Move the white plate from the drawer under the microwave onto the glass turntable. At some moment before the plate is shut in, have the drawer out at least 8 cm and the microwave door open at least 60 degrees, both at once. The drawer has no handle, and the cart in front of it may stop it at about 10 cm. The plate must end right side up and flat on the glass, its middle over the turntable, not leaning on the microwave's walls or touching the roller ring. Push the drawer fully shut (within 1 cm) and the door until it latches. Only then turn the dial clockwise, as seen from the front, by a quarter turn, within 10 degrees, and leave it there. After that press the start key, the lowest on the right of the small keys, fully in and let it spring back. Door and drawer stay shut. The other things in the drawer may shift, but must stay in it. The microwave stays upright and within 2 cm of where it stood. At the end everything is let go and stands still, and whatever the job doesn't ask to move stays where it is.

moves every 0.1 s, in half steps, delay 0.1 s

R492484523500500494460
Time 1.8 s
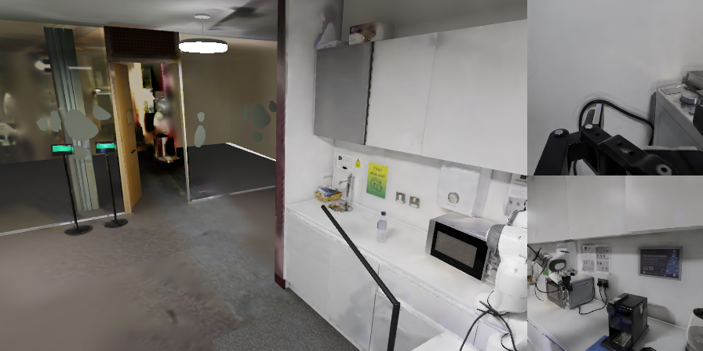C516 R814715582498597523455478587087e723631491

R484468545501500487460
R470444581502500478460
R460424604501502470460
R459422603502502467460
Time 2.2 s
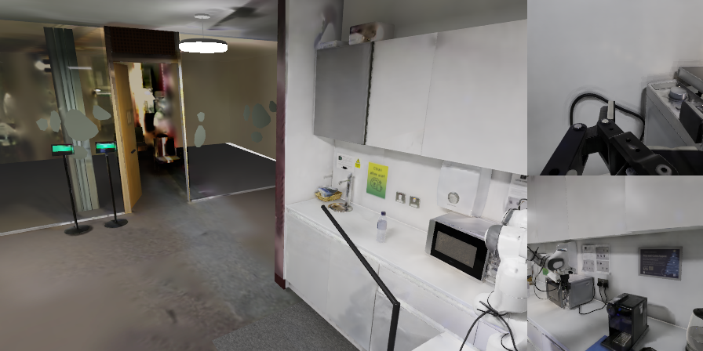C516 R812711589503597524453481586062e722631492

R463428595503502469460
R470438581503504471460
R484456556503504480461
R485464558504504477470
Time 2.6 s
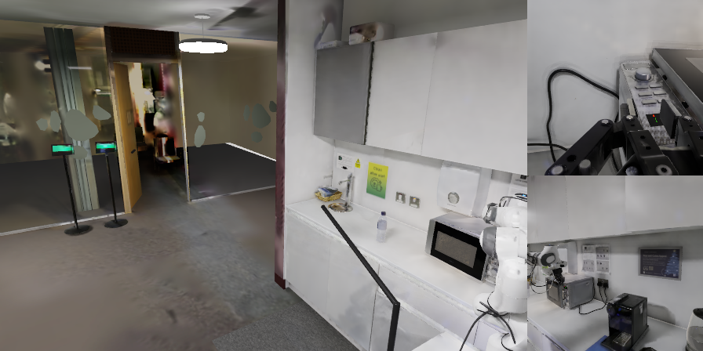C516 R805702603517595525450487586026e719632493

R486466566505504474479
R480464579507504469488
R483472565506502476500
R485476569507502475500
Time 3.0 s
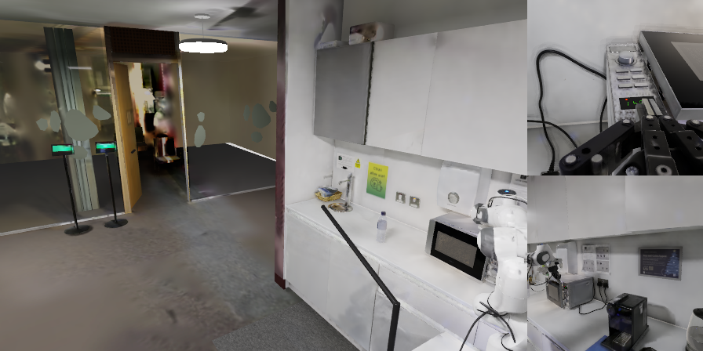C516 R802697612528592526449491586000e718632494

R489480574508504471500
R489482580509504468500
R490486566507504475500
R492488559509502479500
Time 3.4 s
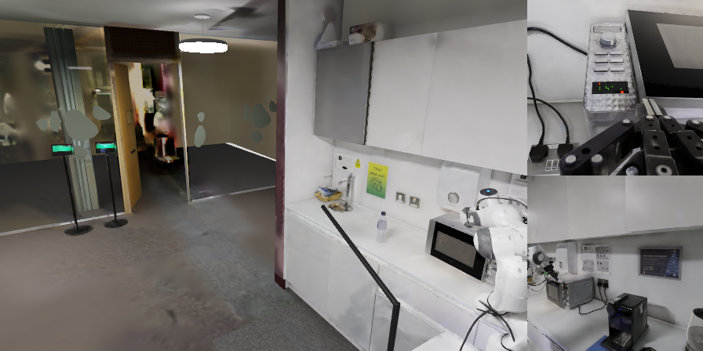C516 R797695623542586529448496586000e716632497

R499486550508502482500
R500486548508502482500
R500488543507502484500
R500488537506502487500
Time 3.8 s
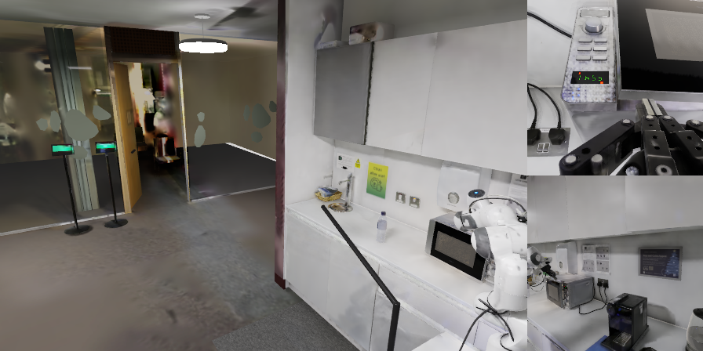C516 R794694630550581532448498585000e715633500

R502488532504502490500
R503488529505502491500
R503490529505502491500
R502490527505502491500
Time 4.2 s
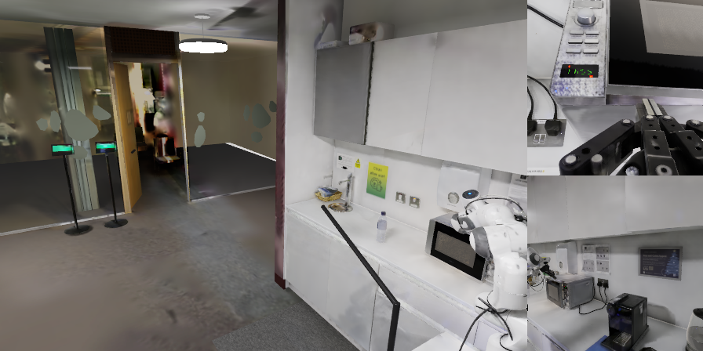C516 R793693634554578533448500586000e715633502

R502492527505502491500
R504492520504502494500
R504492516504500494500
R507492512
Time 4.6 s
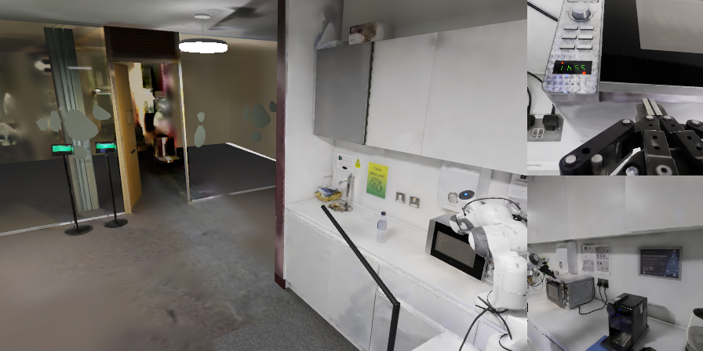C516 R792693636556576533449500586000e715633504

R508492510
R507494508
R507494508
R505496507
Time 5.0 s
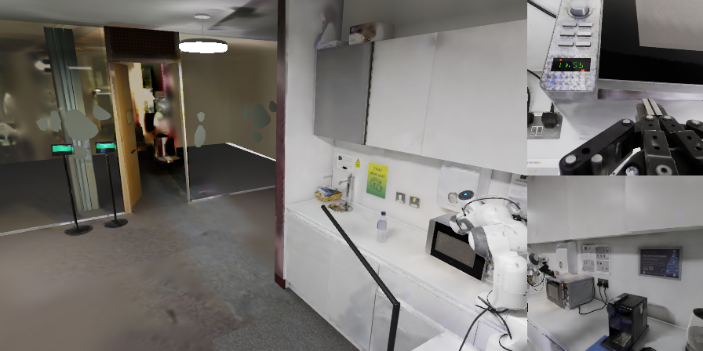C516 R793692636557575534448500586000e715633504

R502496506
R501498504
hold
hold
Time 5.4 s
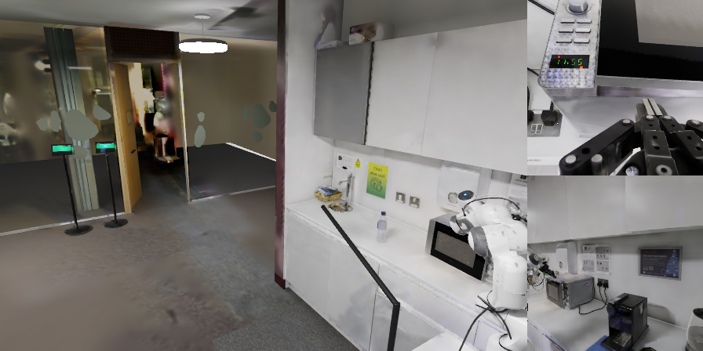C516 R793692637557574534449500586000e715633504

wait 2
R519510510
R540518518
R558528526
R565536532
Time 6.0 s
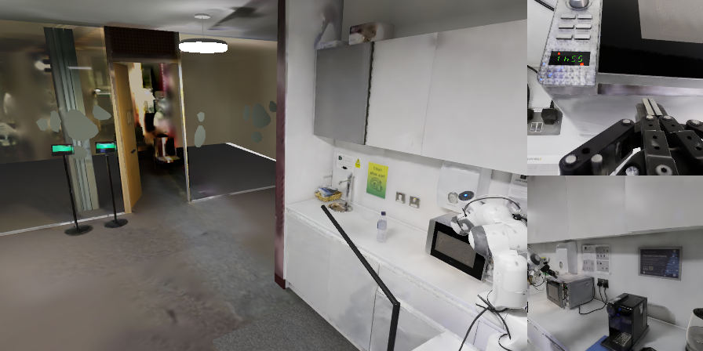C516 R795692638558574534449500586000e716633505

R550540527
R530544522
R502540510
R483536500
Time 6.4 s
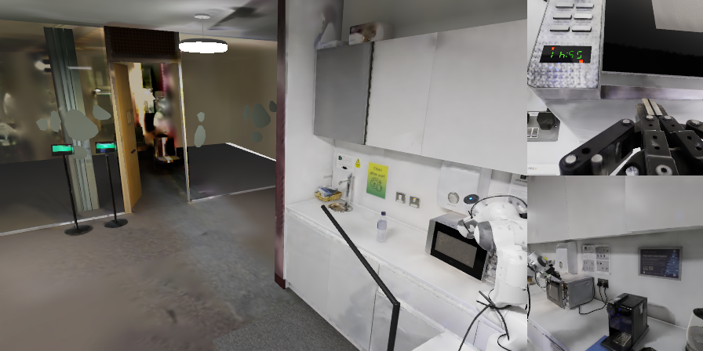C516 R804699641558574534449500586000e725632511

R462528487
R453524474
R432518460
R415512450
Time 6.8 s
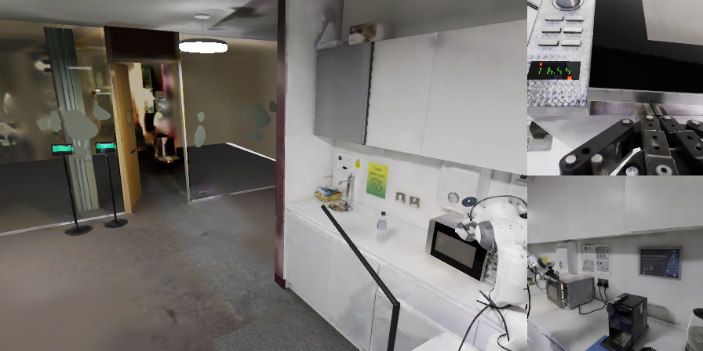C516 R801702642556575535448499585000e725632511

R411508445
R406506443
R405504441
R403504440
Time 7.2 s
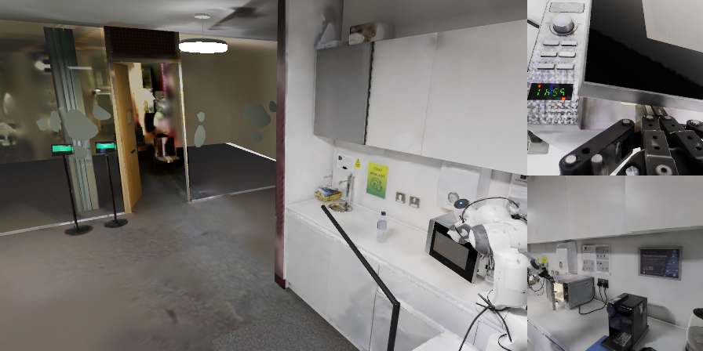C516 R788703640556574536447499585000e717633507

R425504446498506501500
R424504451496506501500
R419504455496506501500
R410504459496506501500
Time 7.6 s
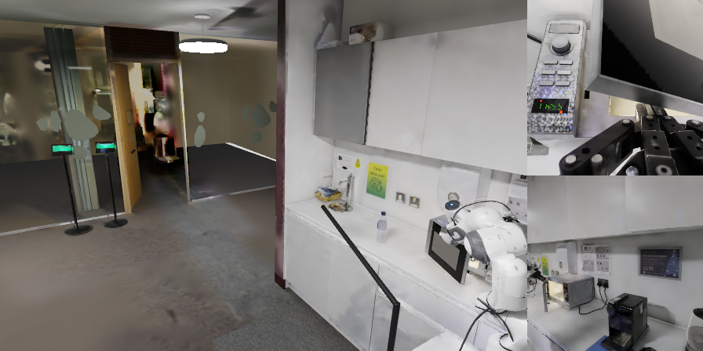C516 R776703637557574537447499585000e709634502

R425504463
R420504467
R416506473
R405506478
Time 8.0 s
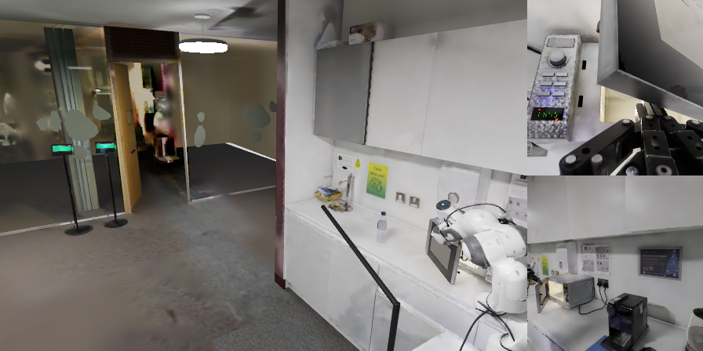C516 R765703636557574536447499585000e705636498

R423506479
R419502485
R415502493
R406500501
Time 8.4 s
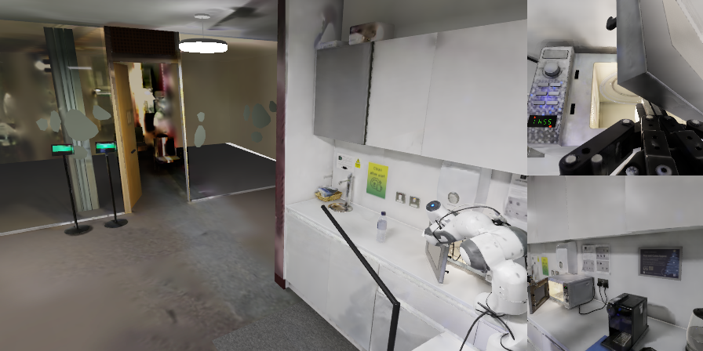C516 R753704636557573536447500585000e702637496

R424500498
R423500507
R424500514497504503500
R416502523497504503500
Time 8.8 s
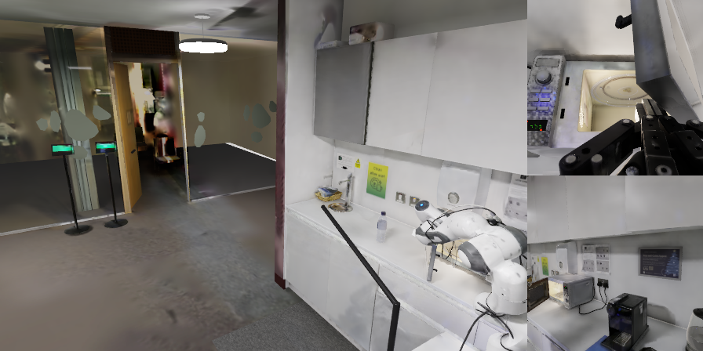C516 R741704638558573536447500585000e700638497

R434502518497504503500
R432502525495504504500
R433500531495504504500
R428500540495504504500
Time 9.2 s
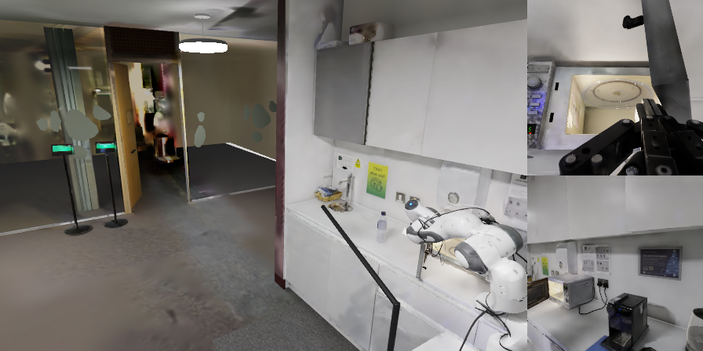C516 R730704642558573536448499585000e698639501

R424498548495502504500
R424498552
R445496539
R451496533
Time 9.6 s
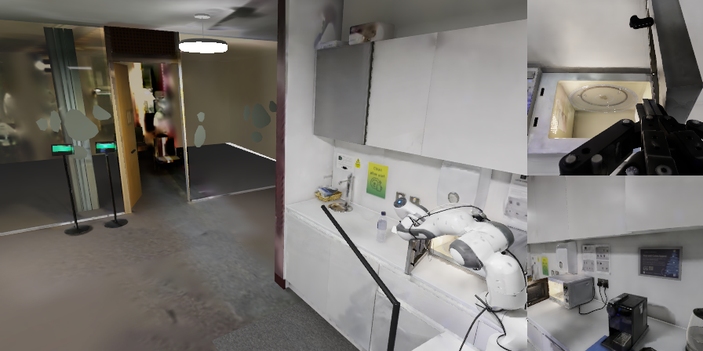C516 R719704650557573536447499585000e698640508

R454496529
R483500494498504501500
R511506459
R532508435497504497500
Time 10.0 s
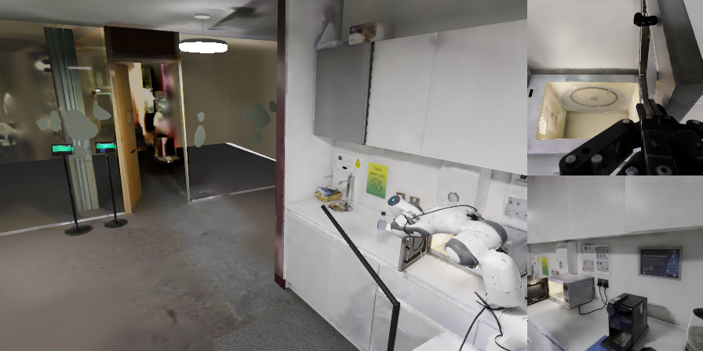C516 R714704655557574537447498585000e697641512

R544520417499502496500
R546532410500500496500
R549540407
R538532429
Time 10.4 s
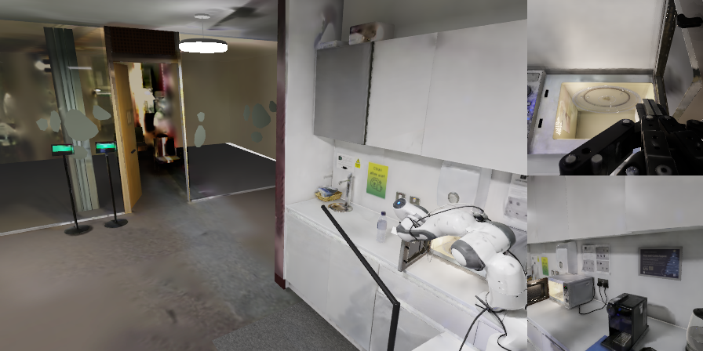C516 R720706645558573536448499586000e698639505

R533538431503500492500
R529544432506502489500
R530556423508502488500
R528542435506502489500
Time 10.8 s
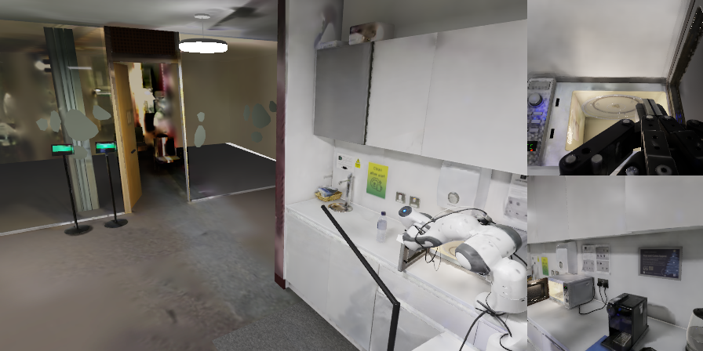C516 R723713637558573536448500585000e697639498

R527544433508504488500
R526548436508504488500
R526558431508504488500
R522546442506502489500
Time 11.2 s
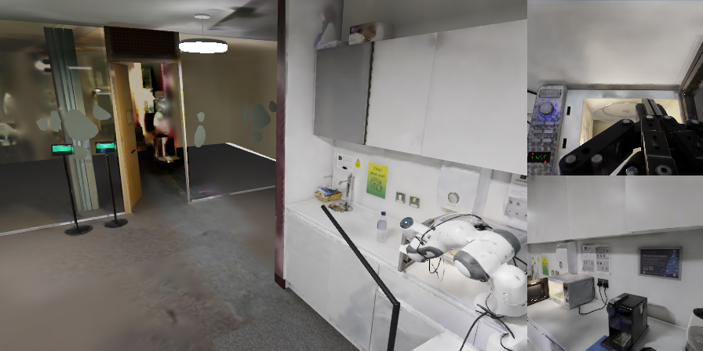C516 R726723630561570536449500586000e693642493

R521548440508502488500
R521552440508502488500
R521562435508502488500
R521546444508502488500
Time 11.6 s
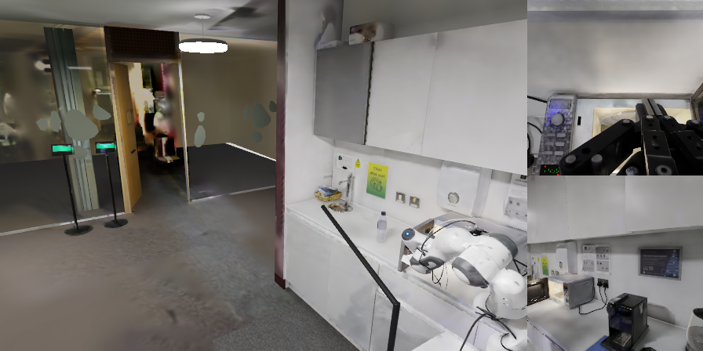C516 R728732623564568537450500586000e689645489

R521546444508502488500
R523548444510502487500
R522558437510502487500
R522544448508502488500
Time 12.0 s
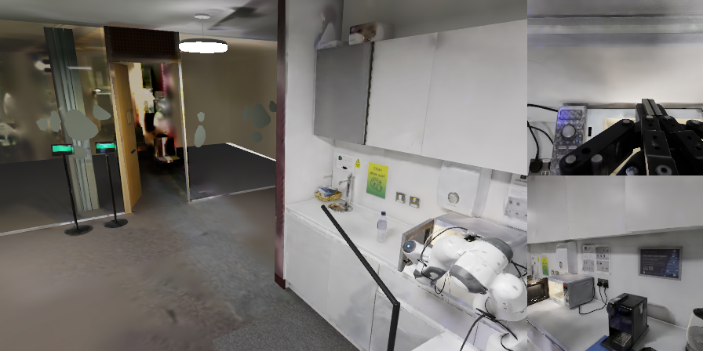C516 R729742616566565537450500587000e684648486

R526546451509502485500
R530550456511502485500
R533560454511502485500
R532542468510502487500
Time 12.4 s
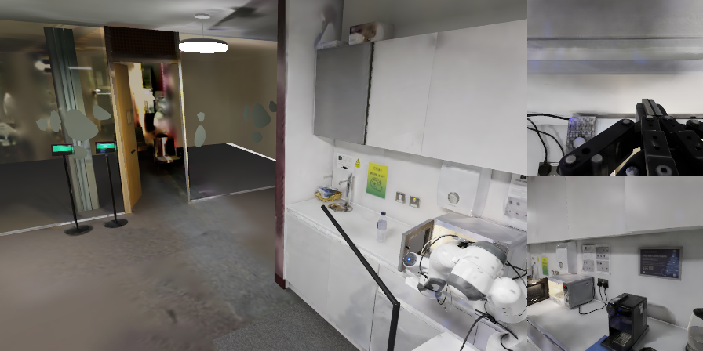C516 R730752608569562538451501587000e679653484

R540544477511502485500
R542546485511502485500
R542552487511502485500
R538534493509502485500
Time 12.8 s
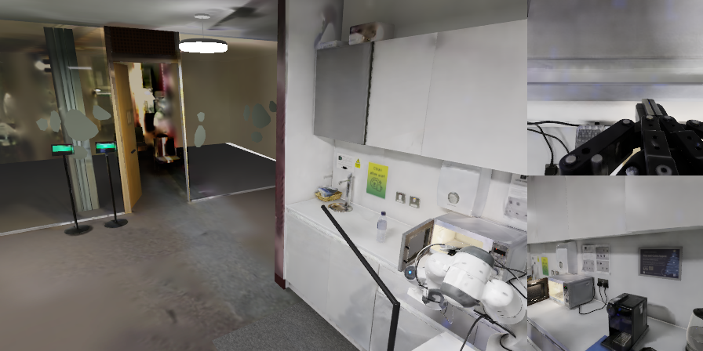C516 R733762604572558539452501587000e673659485

R536526498510500487500
R531518503510500487500
R529518501511500489500
R527516502509502490500
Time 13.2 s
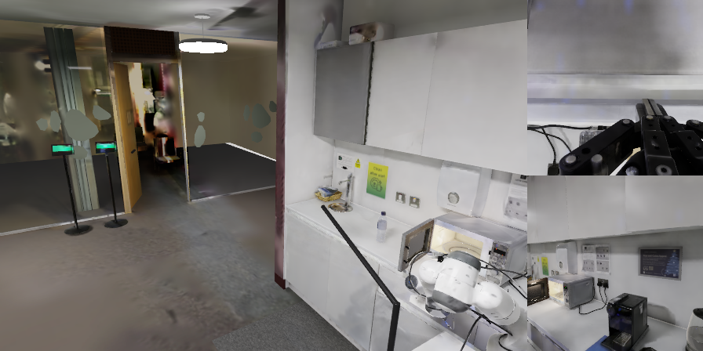C516 R737769603574554540452501588000e667666488

R525510503510502492500
R521506504508500493500
R520504507508500493500
R517504506508500493500
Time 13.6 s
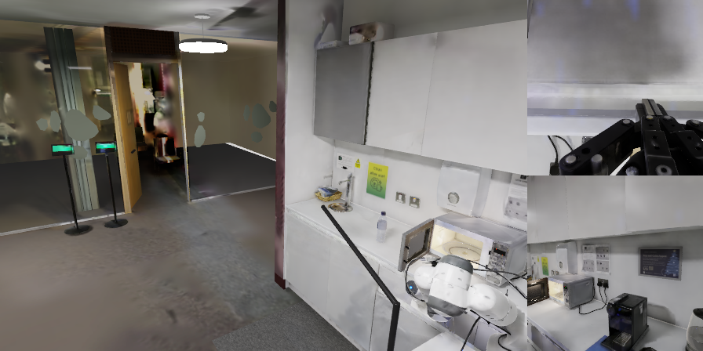C516 R739773602576551541452502588000e664671489

R517504506509500494500
R516500509509500494500
R515494509507500495500
R513490510507502495500
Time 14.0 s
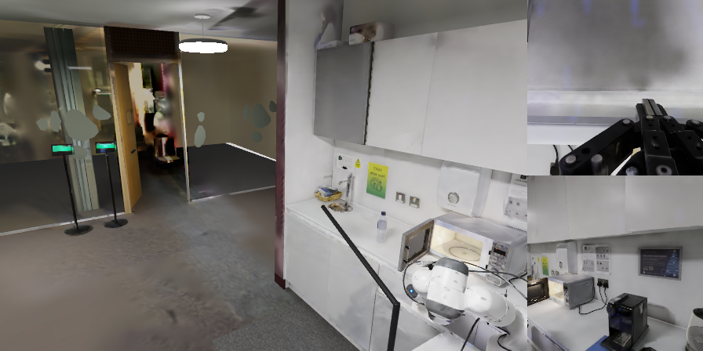C516 R740776602576550541452501587000e662674490

R510488509507502497500
R508488510506502498500
R507488508506500498500
R507490508
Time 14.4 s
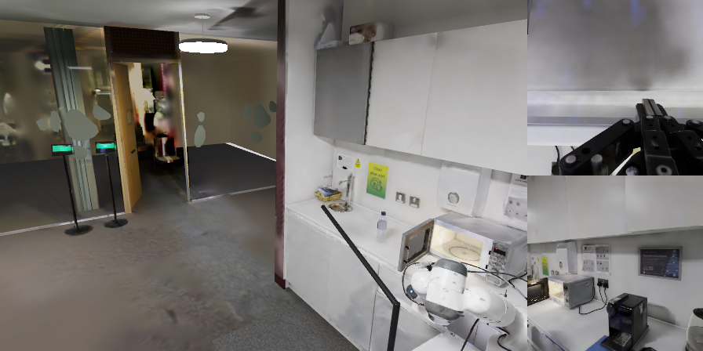C516 R741776602577549541452501588000e661675490

R505492507
R503494503
hold
hold
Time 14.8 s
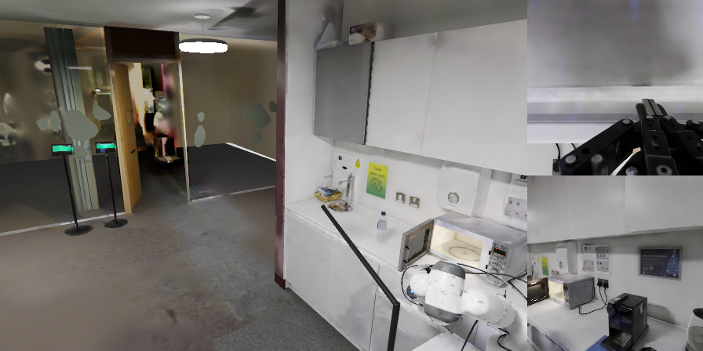C516 R742774603577547542452499588000e660677489

R497500497
R497500497
R497500497
R497500497
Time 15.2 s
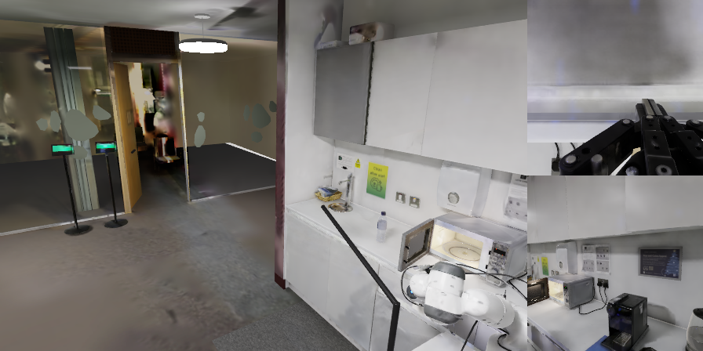C516 R742774603577547543452499588000e660678489

R497500497
R499500496
hold
R500500496
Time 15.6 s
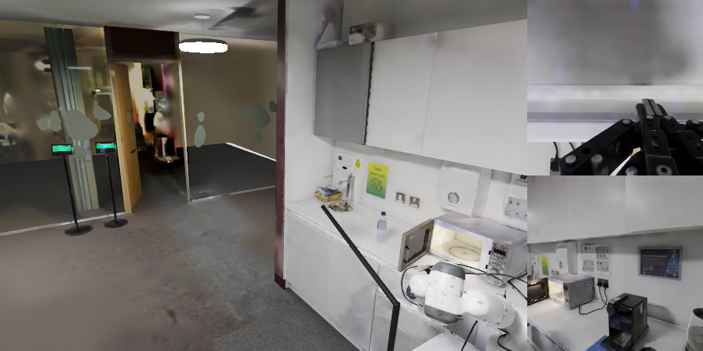C516 R741774603577547543451500587000e660678489

R500500496
R500500496
R516506502501502497500
R532512509503502492500
R542514518504502490500
R548516528507500486500
R546512533509500490500
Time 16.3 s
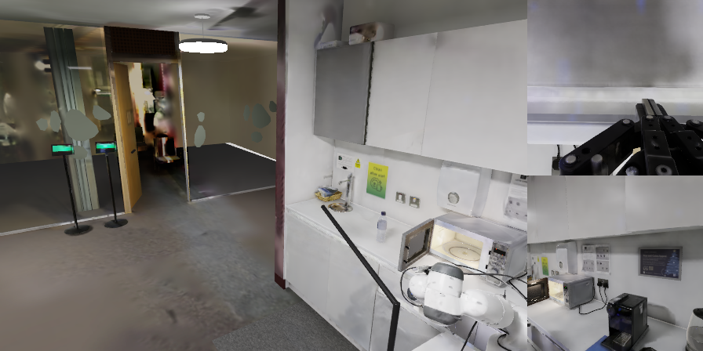C516 R744775603578546542452501588000e659680490

R538510536510500492500
R529508534509500494500
R520510529507500497500
R516510524506500498500
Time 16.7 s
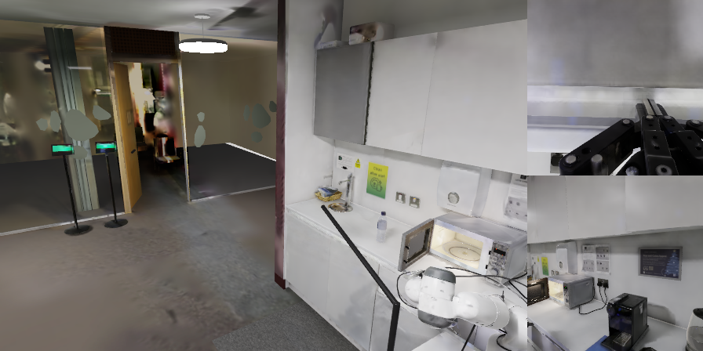C516 R749776605580543543452502588000e656686494

R515508522506502498500
R515508522506502500500
R515510522506502500500
R515512520506500500500
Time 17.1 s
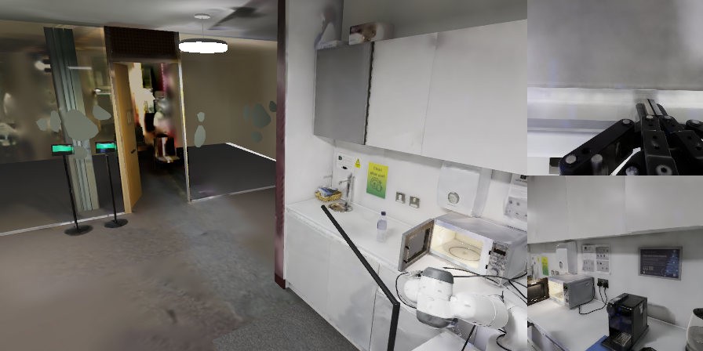C516 R750777606580543543452502588000e656687495

R515516520506502498500
R509520516506502498500
R503524514506502498500
R501520513506500500500
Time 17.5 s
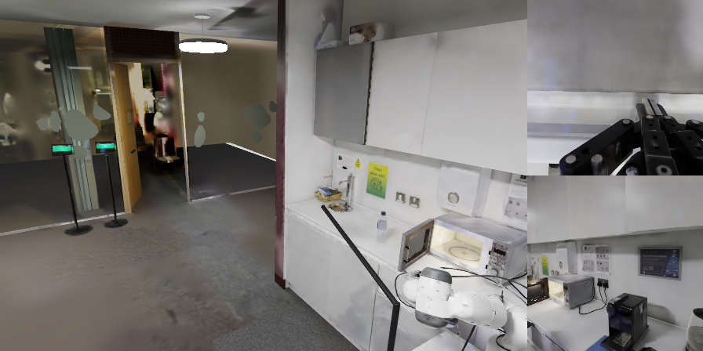C516 R751778607580543543452502588000e656688497

R500520511506500500500
R497518508506502500500
R496520506506502500500
R494520507
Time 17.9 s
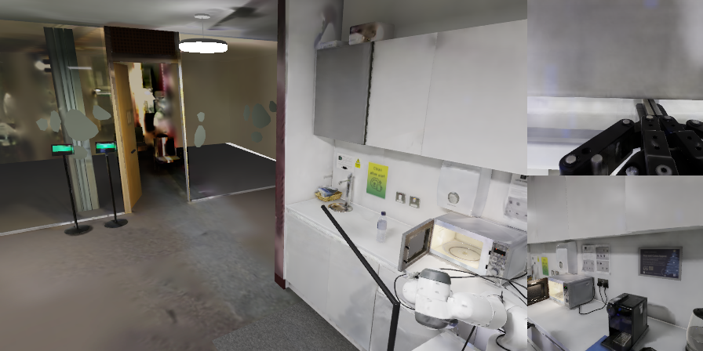C516 R750779607580542543452502588000e655690497

R494520507
R494520507
R493520505
R493520505
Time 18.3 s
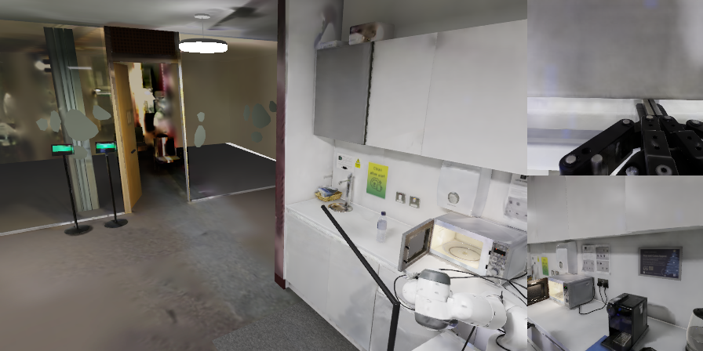C516 R751779607580542543452502588000e655690497

R493520505
R493518503
R493518503
R493518503
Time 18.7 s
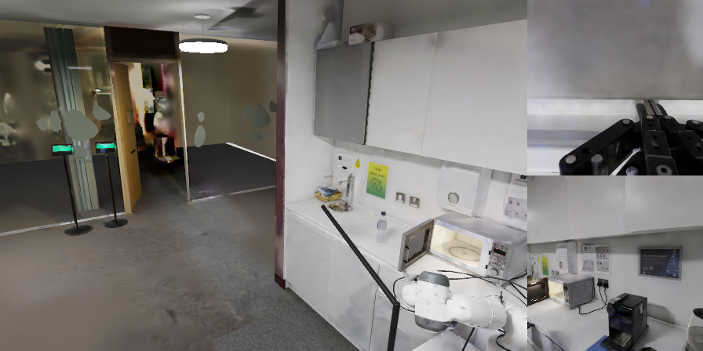C516 R751779607581540544453500588000e655692496

R493518503
R493518503
R493518503
R493518503
R492526501497498508500
R490536502493498514500
R486538497490498519500
R481540495487498522500
R475540493486498525500
R472540490485498528500
R466540486483498528500
R460538482483498528500
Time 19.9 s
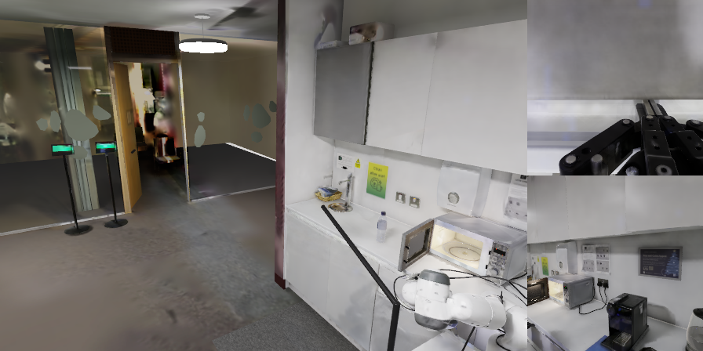C516 R751779607580542543453499588000e655690497

R454538477481496529500
R449536475480496532500
R443534471480496532500
R441532470479494534500
